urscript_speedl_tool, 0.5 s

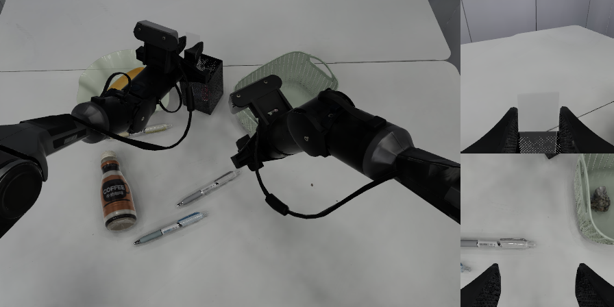R 48 540 337, -27 88 40, 84 0 55, 53. L -77 519 550, 41 21 88, 91 0 -43, 29. Camera 695, 0 86 51, 100 0 0

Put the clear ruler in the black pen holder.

speedl(in_tool([0.000, 0.000, 0.000, 0.00, 0.00, 0.00]), a=5) # right
rq_move(116) # right
speedl(in_tool([0.001, 0.000, 0.000, 0.01, 0.00, -0.01]), a=5) # left
rq_move(135) # left
